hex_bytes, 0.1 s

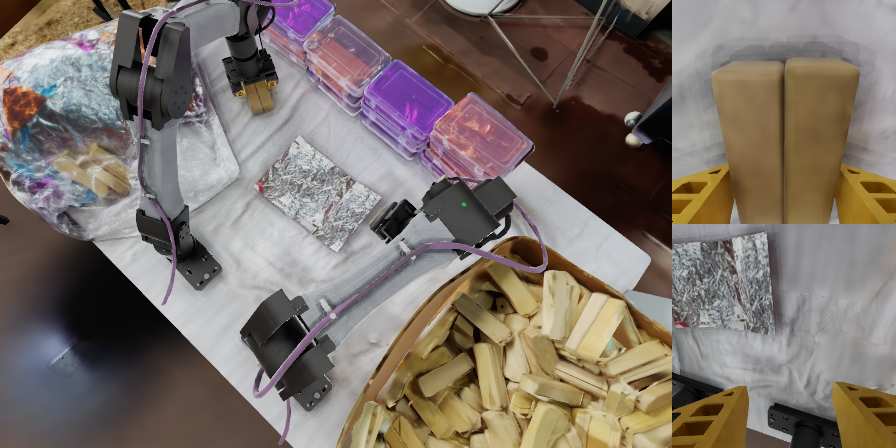R 97 696 168, -25 94 22, 72 34 -60, 46. L -189 873 570, 0 100 0, 94 0 33, 52. Camera 893, 0 96 26, 100 0 0

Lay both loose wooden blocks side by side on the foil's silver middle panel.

8008008008008008007E977D80675D7FC8058328B9
